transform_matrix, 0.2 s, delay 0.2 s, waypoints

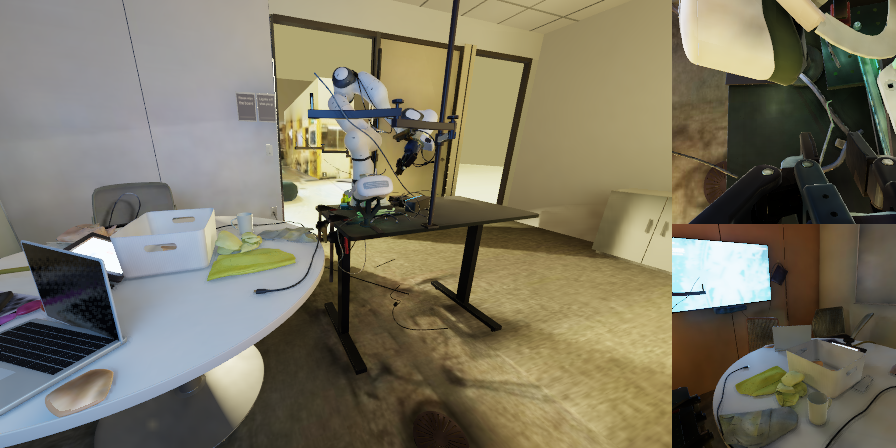R -124 155 337, 58 18 -79, 3 -98 -20, 25. Camera 519 1218 445, -28 -91 -30, -96 29 0
matrix: 0.814 0.027 0.580 -0.124 -0.097 -0.979 0.180 0.155 0.573 -0.203 -0.794 0.337; gripper: 0.025

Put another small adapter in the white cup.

matrix: 0.686 0.447 0.574 -0.157 0.307 -0.893 0.329 0.165 0.660 -0.049 -0.750 0.208; gripper: 0.024
